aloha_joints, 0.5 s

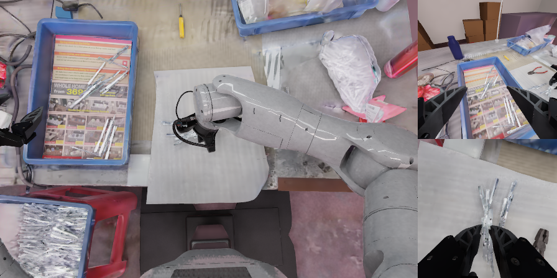R joints -41 -67 8 -89 -6 46 59, 338 19 48, -4 20 -98, 98 20 1, 19. L joints 106 -70 -139 -113 9 37 -75, 361 410 247, 77 -30 -57, -36 -93 -1, 79. Camera 147 1 866, 21 0 -98, -2 -100 0
[1.851, -1.218, -2.420, -1.971, 0.155, 0.653, -1.317, 1.00, -0.714, -1.163, 0.143, -1.548, -0.105, 0.808, 1.024, 0.24]

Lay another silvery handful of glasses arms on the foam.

[1.851, -1.218, -2.420, -1.971, 0.155, 0.653, -1.317, 1.00, -0.793, -1.231, 0.199, -1.499, -0.088, 0.927, 0.932, 0.00]
